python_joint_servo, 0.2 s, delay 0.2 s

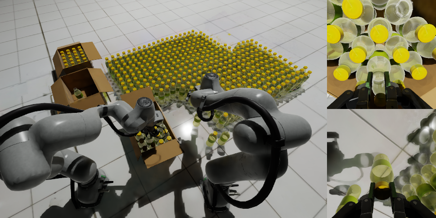R joints 14 -14 -4 -148 -1 134 -57, 421 -308 183, 0 0 -100, 94 -34 0, 30. L joints -19 -20 -38 -148 -15 131 -25, 227 34 194, 1 1 -100, -33 -94 -2, 25. Camera -236 -65 1104, 59 1 -80, 2 -100 0
right.servo_j([0.250, -0.239, -0.068, -2.581, -0.023, 2.344, -0.991])
right.gripper.move(0.030)
left.servo_j([-0.335, -0.350, -0.671, -2.584, -0.261, 2.283, -0.433])
left.gripper.move(0.025)

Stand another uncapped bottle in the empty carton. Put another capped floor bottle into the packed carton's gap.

right.servo_j([0.252, -0.388, -0.060, -2.394, -0.027, 2.006, -0.983])
right.gripper.move(0.000)
left.servo_j([-0.350, -0.505, -0.572, -2.398, -0.286, 1.950, -0.372])
left.gripper.move(0.000)
